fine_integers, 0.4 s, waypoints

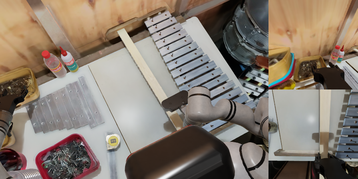R 84 -182 55, -24 -2 -97, 5 -100 1, 37. L 518 332 152, 79 -20 -58, -25 -97 0, 64. Camera 121 33 907, 26 -13 -96, -45 -90 0
8369,-18157,5499,31043,709,-3829,3695,51777,33155,15181,26741,-3388,13822,6420

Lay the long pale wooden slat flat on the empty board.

8305,-17989,4210,31071,752,-3856,0,51777,33155,15182,26741,-3388,13823,6420
